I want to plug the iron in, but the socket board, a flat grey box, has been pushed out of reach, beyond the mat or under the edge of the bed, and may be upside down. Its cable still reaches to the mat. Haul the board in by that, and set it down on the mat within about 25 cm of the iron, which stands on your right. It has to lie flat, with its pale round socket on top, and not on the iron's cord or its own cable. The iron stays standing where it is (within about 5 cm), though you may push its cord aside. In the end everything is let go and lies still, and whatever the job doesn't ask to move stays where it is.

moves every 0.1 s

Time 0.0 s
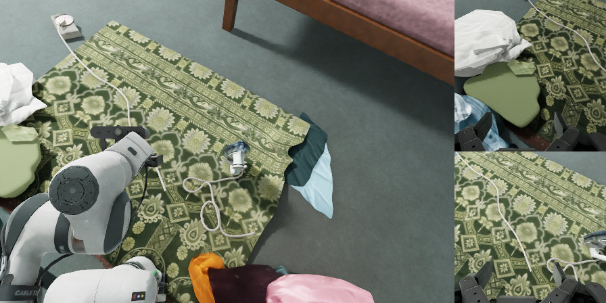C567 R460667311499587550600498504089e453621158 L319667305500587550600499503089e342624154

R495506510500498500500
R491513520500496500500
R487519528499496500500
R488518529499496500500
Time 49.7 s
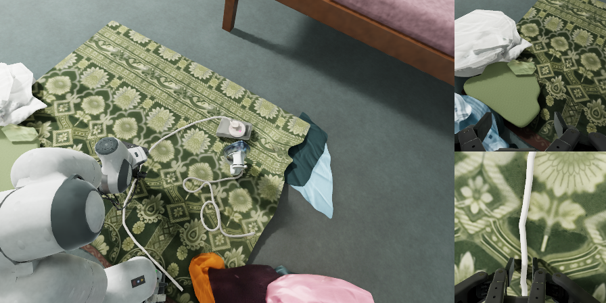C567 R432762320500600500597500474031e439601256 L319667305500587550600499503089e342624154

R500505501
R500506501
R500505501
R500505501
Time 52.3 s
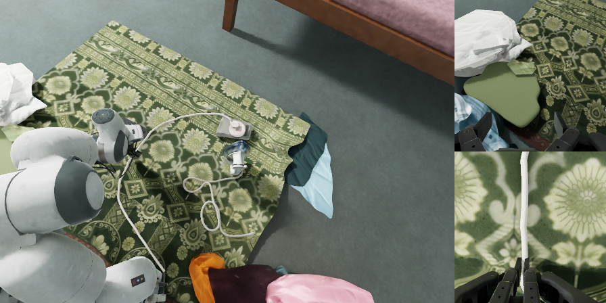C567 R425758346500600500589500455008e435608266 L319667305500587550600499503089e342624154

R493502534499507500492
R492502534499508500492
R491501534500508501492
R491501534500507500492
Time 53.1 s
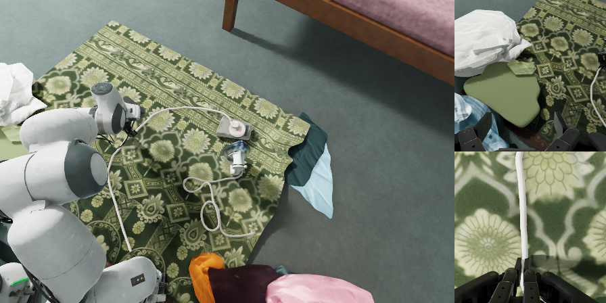C567 R418759373500600500578500438008e429621279 L319667305500587550600499503089e342624154

R495501517499503500492
R496501518500505501492
R495502522500505501492
R497503514
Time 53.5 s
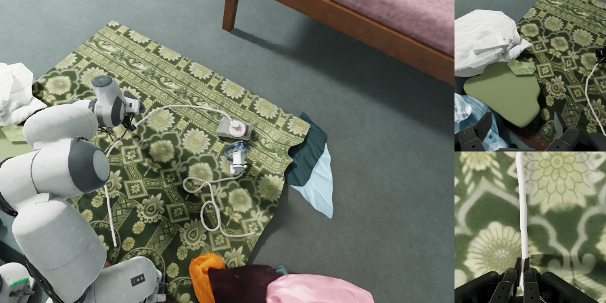C567 R417759380499600500574500433008e428625282 L319667305500587550600499503089e342624154

R498502510500502500492
R498500510
R498501511500502500492
R498502510
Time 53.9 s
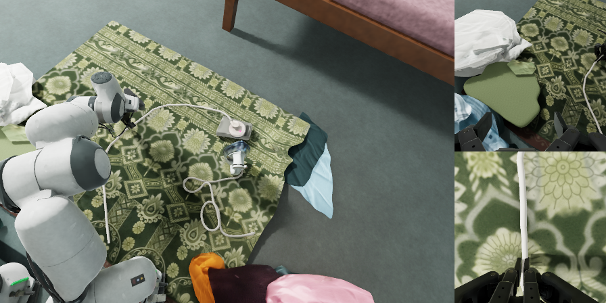C567 R416759383500600500573500431008e428628284 L319667305500587550600499503089e342624154

R498502508500502500492
R498501508
R498501508500502500492
R499502507
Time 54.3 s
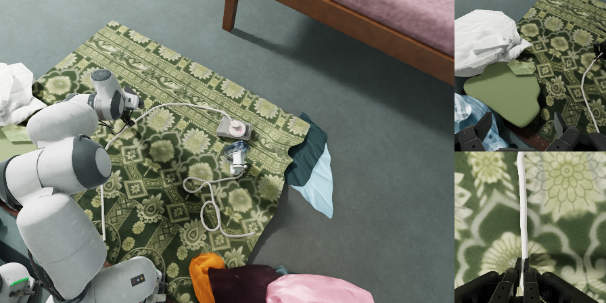C567 R415759386500600500571500430008e427629285 L319667305500587550600499503089e342624154

R499502504
R500501502
hold
hold
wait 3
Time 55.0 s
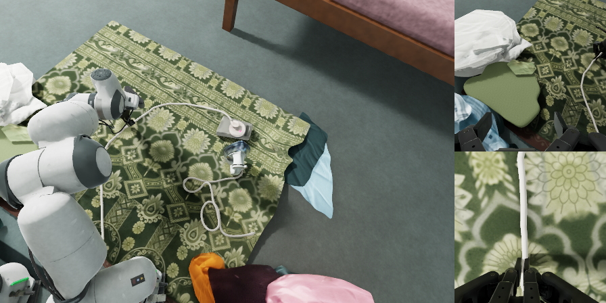C567 R415759386500600500571500429008e427630286 L319667305500587550600499503089e342624154

hold
hold
R500500500500500500528
R500500500500500500528
R500500500500500500527
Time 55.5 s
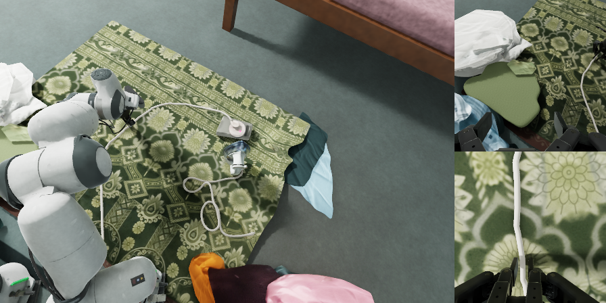C567 R415759387500600500571500429024e427630285 L319667305500587550600499503089e342624154

R499501499500500500517
R499484499500500500511
R500467500
R506455495500501499506
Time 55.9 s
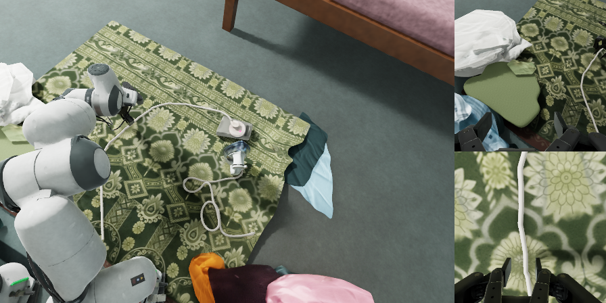C567 R415750387499600500571501429040e428626283 L319667305500587550600499503089e342624154

R511458491500502498500
R516468488503507494506
R519471488505512490500
R522471484506513488506
